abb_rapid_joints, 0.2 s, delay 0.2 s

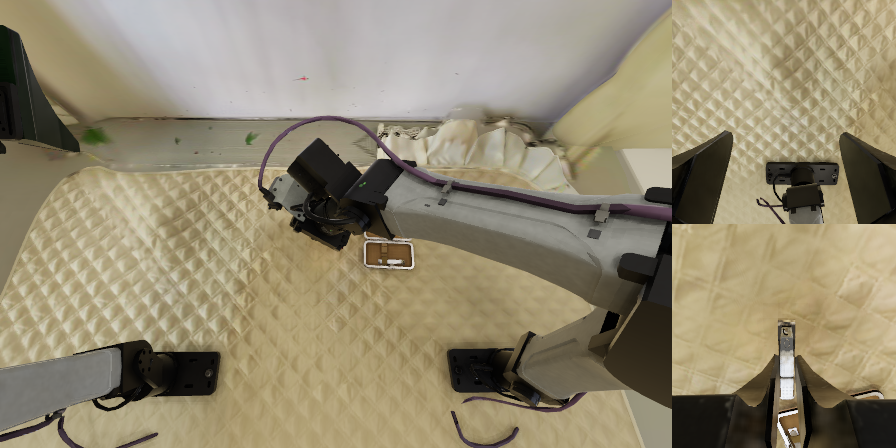R joints 51 107 73 -31 -8 -15, 242 17 53, 15 42 -89, 93 -37 -2, 12. L joints 12 85 109 -86 6 10, 276 359 308, 48 0 -88, 1 -100 0, 87. Camera 60 0 563, 39 -1 -92, -1 -100 1
T_ROB_R: MoveAbsJ [51.3,107.0,73.1,-30.9,-8.5,-14.9], vmax, fine, tool0;
T_ROB_R: g_MoveTo 11.9;
T_ROB_L: MoveAbsJ [11.8,85.2,109.3,-86.3,5.5,10.2], vmax, fine, tool0;
T_ROB_L: g_MoveTo 87.0;

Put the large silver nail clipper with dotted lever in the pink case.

T_ROB_R: MoveAbsJ [37.7,85.5,52.7,-34.1,-20.9,-42.7], vmax, fine, tool0;
T_ROB_R: g_MoveTo 0.0;
